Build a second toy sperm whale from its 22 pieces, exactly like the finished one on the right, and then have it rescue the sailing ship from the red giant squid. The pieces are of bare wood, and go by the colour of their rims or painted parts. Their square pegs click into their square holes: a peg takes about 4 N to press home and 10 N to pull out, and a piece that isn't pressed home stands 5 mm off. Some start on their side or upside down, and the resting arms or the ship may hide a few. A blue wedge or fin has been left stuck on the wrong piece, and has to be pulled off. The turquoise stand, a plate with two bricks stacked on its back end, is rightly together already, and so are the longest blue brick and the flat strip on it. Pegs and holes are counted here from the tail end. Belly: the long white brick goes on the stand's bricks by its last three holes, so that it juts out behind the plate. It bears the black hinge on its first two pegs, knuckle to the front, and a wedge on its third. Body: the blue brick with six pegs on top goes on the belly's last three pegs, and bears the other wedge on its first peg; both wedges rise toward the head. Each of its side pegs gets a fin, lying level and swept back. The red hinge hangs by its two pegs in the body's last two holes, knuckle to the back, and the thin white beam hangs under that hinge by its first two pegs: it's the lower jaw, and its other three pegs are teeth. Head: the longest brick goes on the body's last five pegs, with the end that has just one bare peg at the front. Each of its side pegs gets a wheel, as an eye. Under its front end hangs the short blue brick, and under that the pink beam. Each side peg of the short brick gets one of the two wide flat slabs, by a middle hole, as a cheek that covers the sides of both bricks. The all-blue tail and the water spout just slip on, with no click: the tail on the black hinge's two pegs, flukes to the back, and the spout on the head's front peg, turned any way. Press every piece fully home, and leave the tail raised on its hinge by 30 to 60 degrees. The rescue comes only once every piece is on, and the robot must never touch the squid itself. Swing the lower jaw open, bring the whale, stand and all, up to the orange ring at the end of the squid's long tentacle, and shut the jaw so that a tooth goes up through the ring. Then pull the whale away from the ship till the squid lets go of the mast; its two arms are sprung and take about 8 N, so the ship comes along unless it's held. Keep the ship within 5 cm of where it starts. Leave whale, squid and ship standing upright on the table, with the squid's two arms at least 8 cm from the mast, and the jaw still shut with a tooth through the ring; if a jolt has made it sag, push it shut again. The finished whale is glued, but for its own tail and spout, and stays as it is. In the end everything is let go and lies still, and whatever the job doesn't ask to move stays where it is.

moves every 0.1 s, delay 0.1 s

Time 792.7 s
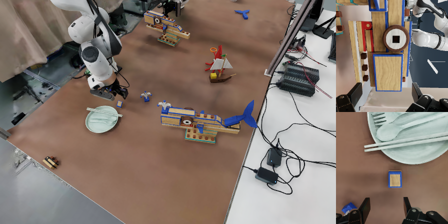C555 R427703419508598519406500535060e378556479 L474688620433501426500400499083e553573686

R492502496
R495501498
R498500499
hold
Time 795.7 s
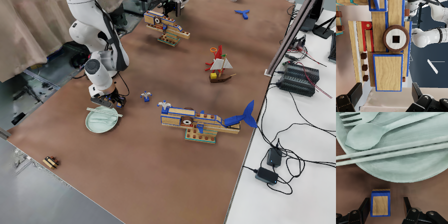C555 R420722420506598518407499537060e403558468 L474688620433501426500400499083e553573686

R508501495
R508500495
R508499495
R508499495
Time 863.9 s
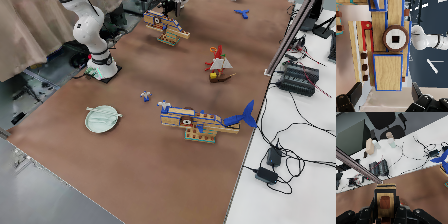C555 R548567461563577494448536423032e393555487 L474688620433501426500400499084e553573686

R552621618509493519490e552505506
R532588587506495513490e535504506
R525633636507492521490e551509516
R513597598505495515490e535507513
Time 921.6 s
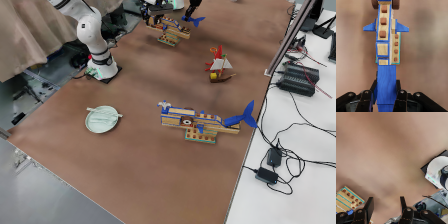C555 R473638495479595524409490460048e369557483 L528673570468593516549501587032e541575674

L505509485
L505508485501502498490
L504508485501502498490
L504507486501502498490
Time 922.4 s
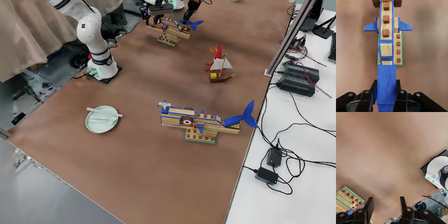C555 R473638495479595524409490460048e369557483 L526677568469593518551501586032e542578670

L509502489
L507501489
L505499489
L503496491
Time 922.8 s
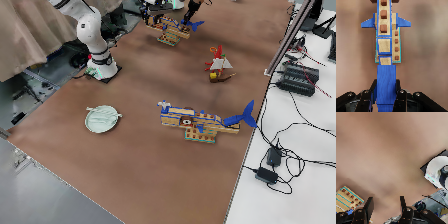C555 R473638495478595524409490460048e369557483 L527678566470593519553499585032e543580669

L502495494
L500495498
L500496500
L499498502
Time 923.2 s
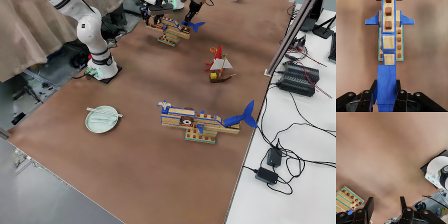C555 R473638495478595524409490460048e369557483 L528677564470593518551500586032e543581667

L500500503
L501500503
L501500503
L501500503
L501500503
L501500503
L501500503
L501500503
L501500503
L501500503
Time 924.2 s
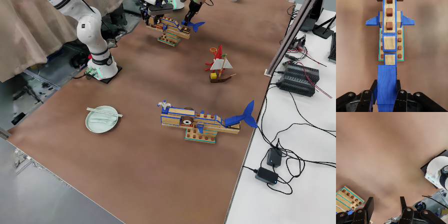C555 R473638495478595524409490460048e369557483 L528677564470593519551500586032e543581668

L501500502
hold
hold
hold
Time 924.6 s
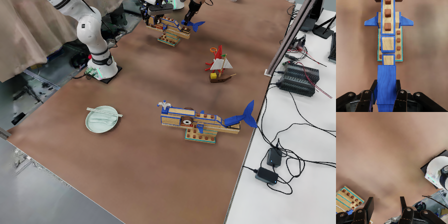C555 R473638495478595524409490460048e369557483 L528677565470594519552499586032e543581668

hold
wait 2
L500505498
L500508498498499499490
L500509499
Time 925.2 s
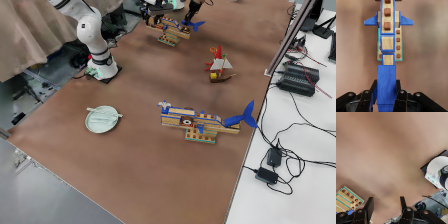C555 R473638495478595524409490460048e369557483 L528678565471594518551499586032e543581668

L500510500
L500509501
L501507500
L501507500
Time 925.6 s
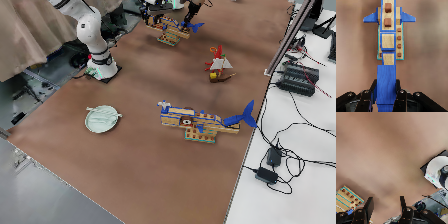C555 R473638495478595524409490460048e369557483 L528681565471594517551500586032e543581668

L501508499
L501507499
L500505499
L500503498
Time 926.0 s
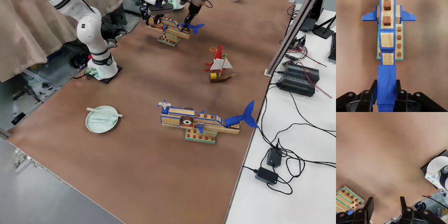C555 R473638495478595524409490460048e369557483 L528682566471594517551500586032e543581668

L500502498
L500502498
L500502498
L500502498
L500502498
L499502498
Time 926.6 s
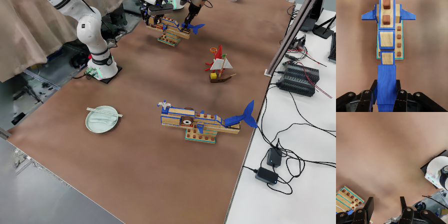C555 R473638495478595524409490460048e369557483 L528683565472594517551500586032e543581668

L499502498
L499502498
L499501498
L499501498
L499500498
L499500498
L499499498
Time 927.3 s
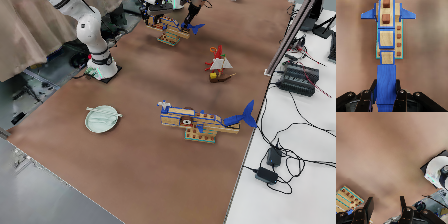C555 R473638495478595524409490460048e369557483 L528683565471594517551500586032e543581668

L499499498
L499499498
L499499498
L500499498
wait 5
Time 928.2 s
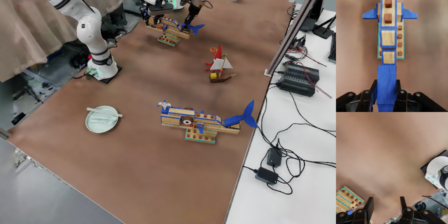C555 R473638495478595524409490460048e369557483 L528683565471594517551500586032e544581668

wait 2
L499502502
L499505502
L499508502
L499507502
L499505502
L500504501
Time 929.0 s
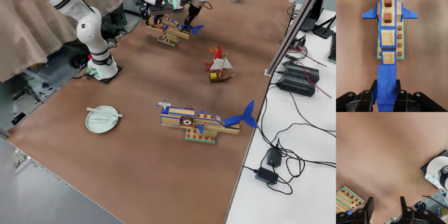C555 R473638495478595524409490460048e369557483 L528684565471594517551500586032e544582667

L500504501
L500504501
L500504501
L500504501
L500504501
L500504501
L500504501
L500504501
L501504501
L501504502
L501504502
L501504502
L501504502
L501504502
L501502502
L502497502
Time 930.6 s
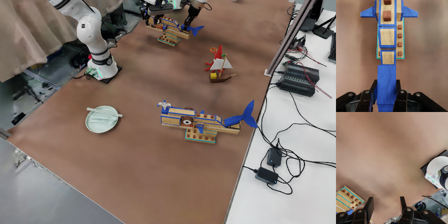C555 R472638495479595524409490460048e369557483 L528686565471594517551500586032e544582667

L502496502
L502496502
L502496502
L502496502
L502496502
L502496502
L502496502
L501496502
L501496502
L501496502
L500499501
L500502500
L500505500
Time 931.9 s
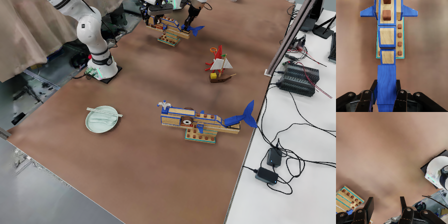C555 R472638495479595524409490460048e369557483 L528686565472594517551500586032e544582667

L500507500
L500509501
L500509501
L500508500
L499507500
L499507500
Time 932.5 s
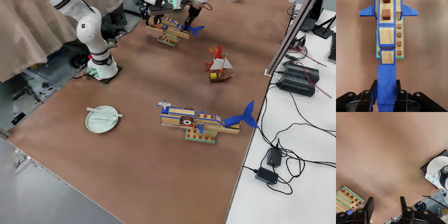C555 R472638495479595524409490460048e369557483 L528686565472594517550500586032e544582667

L499507500
L499507500
L499507500
L499507500
L499509501501501500490
L500511502
L500513502
L500515503502501500490
L500515503
L500515503
L500515503
L500515503
L500515503
L500515503
L500515503
L500515503
L500517504
L500520504
L500522505503501500490
L500524505503501500490
L500524505502501501490
L500524505
L500524505
L500524505502501498490
L500524505504501499490
L500524505506501499490
L500524505505501501490
L500524505505501503490
L500523505504501502490
L500523505503501501490
L500523505503501501490
L500523505503501501490
L500523505503501501490
L500523505503501501490
L500523505503501501490
L500523505503501501490
L500523505503501501490
L500523505503501501490
L500512503502500500490
L500501500500500500490
L500499501496500494490
L499498501492500488490
L498496502489500482490
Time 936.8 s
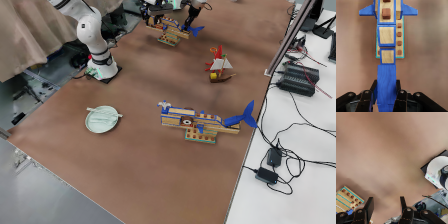C555 R473638495479595524409490460048e369557483 L528686565476596514551500586032e541579670

L497495502487500478490
L497495503486500476490
L496495503486500476490
L496496503486500477490
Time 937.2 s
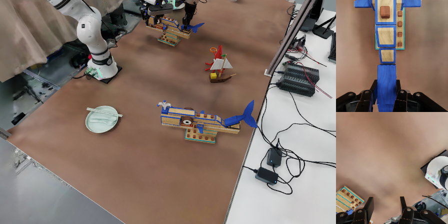C555 R473638495479595524409490460048e369557483 L527684566498600502551500586032e534572675

L496496503486499477490
L496497503486500478490
L496497503487500478490
L496498503487500479490
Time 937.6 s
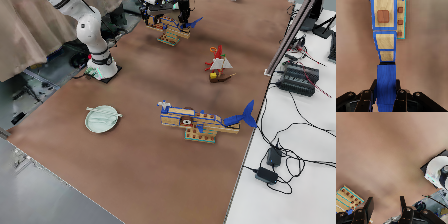C555 R473638495479595524409490460048e369557483 L526683567521597488551499586032e526566680

L496498503487500479490
L496498503487500479490
L496499503487500479490
L498499502491500486490
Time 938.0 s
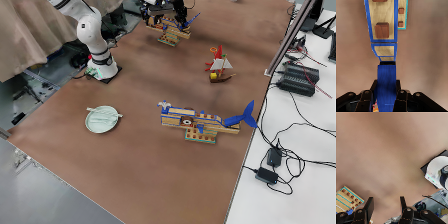C555 R473638495479595524409490460048e369557483 L525682567539589478551499586032e521564683

L500500501495500492490
L502501500500499500490
L503501499503499505490
L503501499503499505490
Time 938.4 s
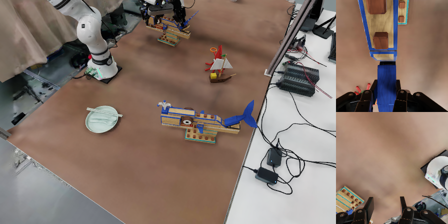C555 R473638495479595524409490460048e369557483 L524682568543586475551500586032e519564684

L503501499503500504490
L502501499
L502501499
L502501499
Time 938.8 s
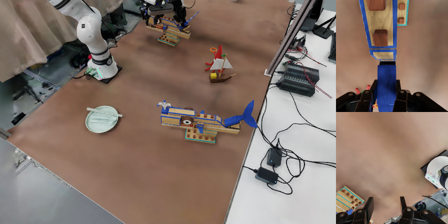C555 R473638495479595524409490460048e369557483 L525682568541588476551500586032e520564684

L502501499
L501501499
hold
hold
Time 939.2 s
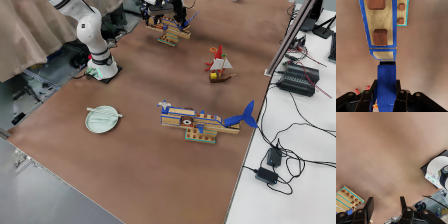C555 R473638495479595524409490460048e369557483 L525682568540588476551500586032e520564684

hold
hold
hold
hold
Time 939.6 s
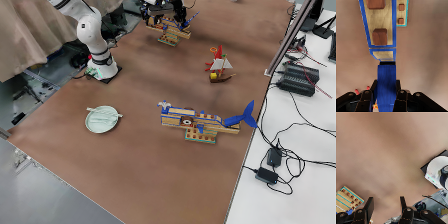C555 R473638495479595524409490460048e369557483 L525682568540589476551500586032e520564684

L499501499497499494490
L497501500494499489490
L496501501492499486490
L494502501491500486490
L495502501493500490490
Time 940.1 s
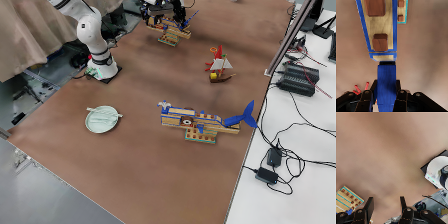C555 R473638495479595524409490460048e369557483 L524682568550582473550498587032e519564683

L496503500494500494490
L498503499498500501490
L500504498502500507490
L501504497504500511490
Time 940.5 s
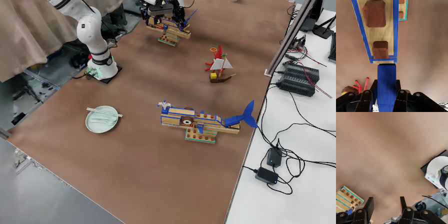C555 R473638495479595524409490460048e369557483 L524682568550582474549498587032e519564683

L502504497506501515490
L501503496504501511490
L500503497502501507490
L499502497
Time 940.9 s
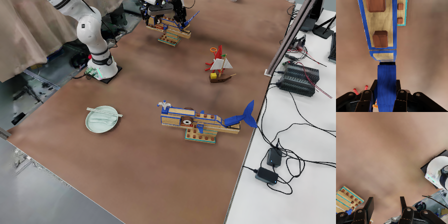C555 R473638495479595524409490460048e369557483 L526682568542588478550498587032e520564683

L497502497
L497502497
L497502497
L497502497
L497502497
L497502497
L498501499
L500500500500500500490
L500500500500500500520
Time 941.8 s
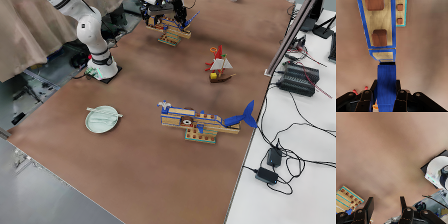C555 R473638495479595524409490460048e369557483 L526683568541589478550498587032e520564683

L500500500500500500520
L500500500500500500520
L499500500500500500515
L497498499
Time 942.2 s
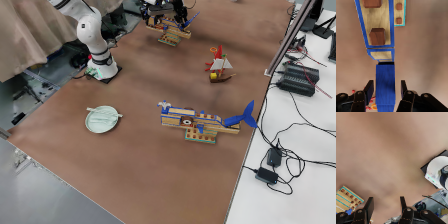C555 R473638495479595524409490460048e369557483 L527683569541589479550498587052e520564683

L496497499
L496496499
L497496499
L498497499
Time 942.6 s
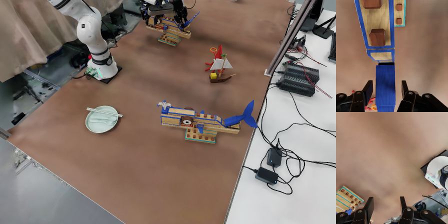C555 R473638495479595524409490460048e369557483 L526683568541589479550498587052e521564683

L499497500
L499498501
hold
L491479506
L482460511
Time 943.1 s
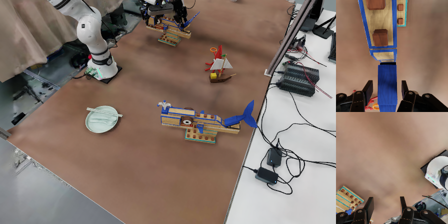C555 R473638495479595524409490460048e369557483 L524682568540589478550499587052e519563685

L475442517
L473430522500500497500
L470430529499500495500
L467435532498500494500
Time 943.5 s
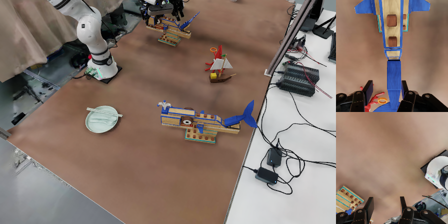C555 R473638495479595524409490460048e369557483 L515666570539589477550500586052e515560693

L464444536498499493507
L462451539498499493507
L463468539498499493507
L466482537498498494500
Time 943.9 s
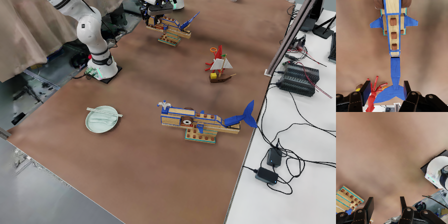C555 R473638495479595524409490460048e369557483 L501649578543586474552499585059e508557704

L469493536497497494500
L470500534497497494500
L470502533497497494500
L471501532497497494500
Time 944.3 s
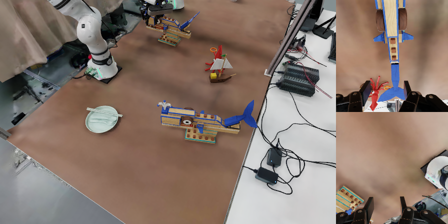C555 R473638495479595524409490460048e369557483 L488647586546584472553499585059e505556710

L471499531496497493500
L472498530495497493500
L472497529494497492500
L473496527494498492500
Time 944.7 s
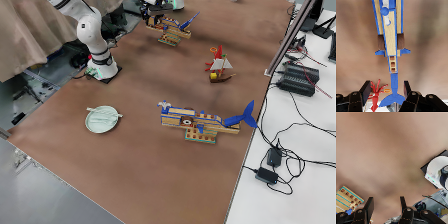C555 R473638495479595524409490460048e369557483 L474648595549582472552499585059e502556712

L472495526494498492500
L472494523494498492500
L471494522494498492500
L468494519494498493500
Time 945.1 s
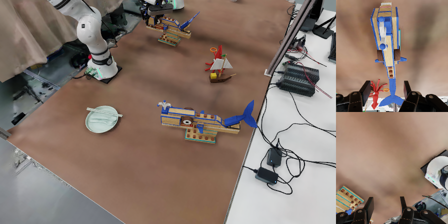C555 R473638495479595524409490460048e369557483 L464648604554578469552498586059e500557713

L468497516494498494500
L476499508496498495500
L480505504497498496500
L484508501497498497500
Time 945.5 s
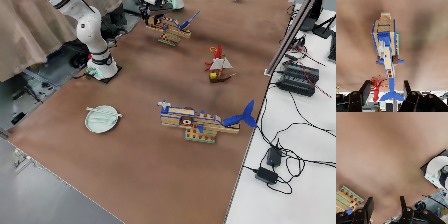C555 R473638495479595524409490460048e369557483 L454647611557574466552499585059e499557711

L486510500497498497500
L487509500497498497500
L489507500497498497500
L490505498497498497500
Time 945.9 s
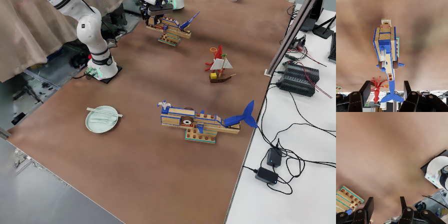C555 R473638495479595524409490460048e369557483 L450650614559573466552499586059e499558706

L492503497497498498500
L492503497497499498500
L493503497497499498500
L494502497497499497500
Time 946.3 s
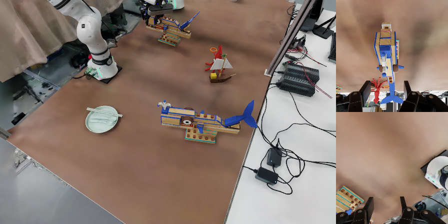C555 R473638495479595524409490460048e369557483 L447651615559573466552498586059e498559703

L496501496497498498500
L497500495497498498500
L499499493497498498500
L500499493497499498500
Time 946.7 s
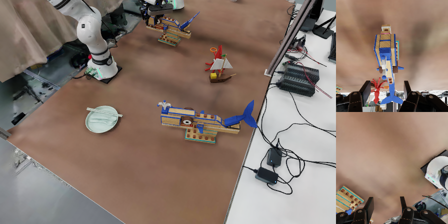C555 R473638495479595524409490460048e369557483 L446652615560573466551498586059e498559702

L500499493497499499500e498502493
L500499493497499499500
L500499495497499499500
L501500496
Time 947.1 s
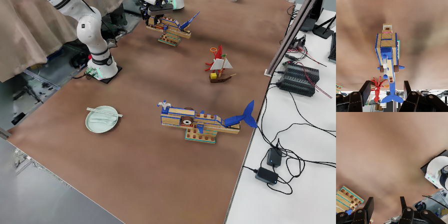C555 R473638495479595524409490460048e369557483 L446651614560571464551500586059e498559701

L501500497
L501500498
hold
hold
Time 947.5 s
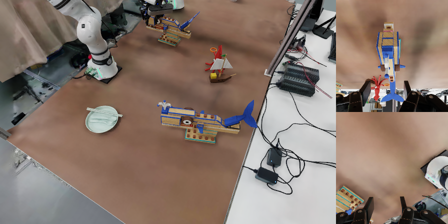C555 R473638495479595524409490460048e369557483 L446652613561571464550500586059e498560699

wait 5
L501511500
L502523499
L502534499
L501544499500499500500
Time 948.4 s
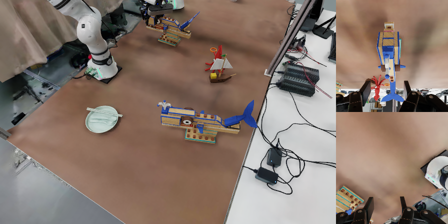C555 R473638495479595524409490460048e369557483 L447655613562570464550500587059e498561696

L500549499
L498550498
L498550498
L498548498
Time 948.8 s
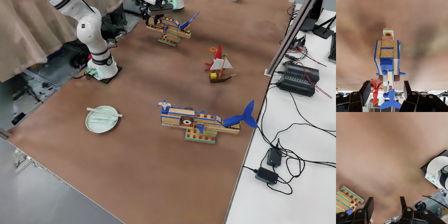C555 R473638495479595524409490460048e369557483 L447668612563570465549500587059e497564689

L499547499
L499545500501500502500
L498545500
L498545500
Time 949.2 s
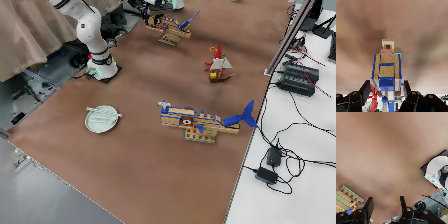C555 R473638495479595524409490460048e369557483 L448679612563570466549499587059e496568682

L498545500
L498545500
L498545500500500502500
L497544500
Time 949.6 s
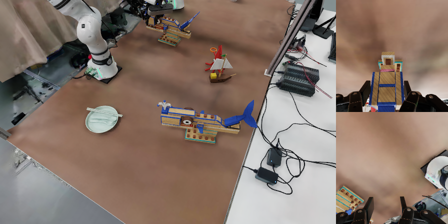C555 R473638495479595524409490460048e369557483 L448691611563569466548499587059e494573675

L501543498
L504540496501500503500
L506534494501500503500
L504523495501499503500
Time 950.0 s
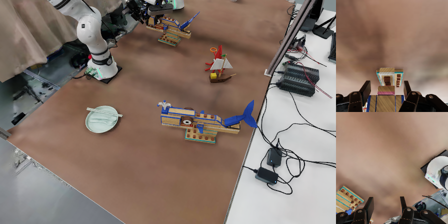C555 R473638495479595524409490460048e369557483 L450702610564569466548499588059e492577669

L504518496500500503500
L502514496500500503500
L502513496500501504500
L503512497501500504500
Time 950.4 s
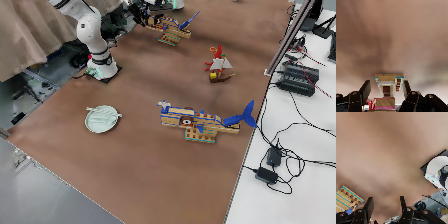C555 R473638495479595524409490460048e369557483 L453706608564569466548499588059e493580667

L502511498501500503500
L503510499501500503500
L503511499501501503500
L503511499501501504500
